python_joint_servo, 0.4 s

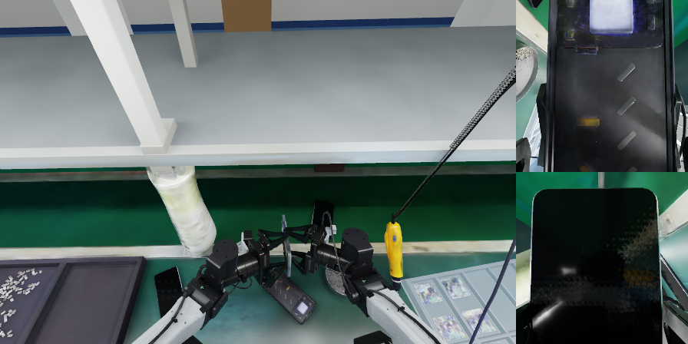R joints 14 58 23 18 -46 98, 259 -39 204, 47 86 -20, -39 -1 -92, 80. L joints -33 56 24 19 31 -105, 227 -19 214, 43 -88 -20, 41 -1 91, 98. Camera -54 38 839, 68 1 -74, 0 -100 -2
right.servo_j([0.245, 1.016, 0.401, 0.319, -0.805, 1.705])
right.gripper.move(0.080)
left.servo_j([-0.573, 0.980, 0.412, 0.337, 0.533, -1.825])
left.gripper.move(0.098)

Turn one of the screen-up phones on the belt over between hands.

right.servo_j([0.244, 1.017, 0.402, 0.318, -0.808, 1.703])
right.gripper.move(0.064)
left.servo_j([-0.579, 0.974, 0.414, 0.341, 0.516, -1.826])
left.gripper.move(0.064)
